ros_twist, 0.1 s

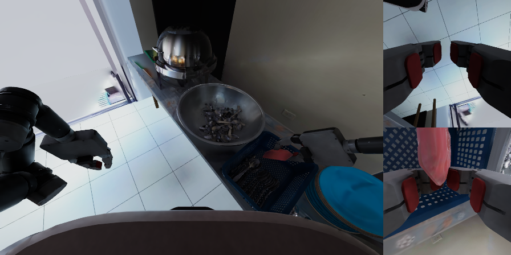R 428 -452 86, 44 33 -84, 66 51 55, 7. L 330 415 110, 7 10 -99, -21 97 9, 24. Base. Head 0 50. Camera 78 0 701, 63 0 -77, 0 -100 0

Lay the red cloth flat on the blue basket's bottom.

right_twist: {linear: {x: -0.001, y: -0.001, z: -0.015}, angular: {x: 0.00, y: 0.00, z: 0.00}}
right_gripper: {position: 0.006}
left_twist: {linear: {x: 0.000, y: 0.000, z: 0.000}, angular: {x: 0.00, y: 0.00, z: 0.00}}
left_gripper: {position: 0.031}
cmd_vel: {linear: {x: 0.000, y: 0.000}, angular: {z: 0.00}}
head: {pan: 0.00, tilt: 0.00}
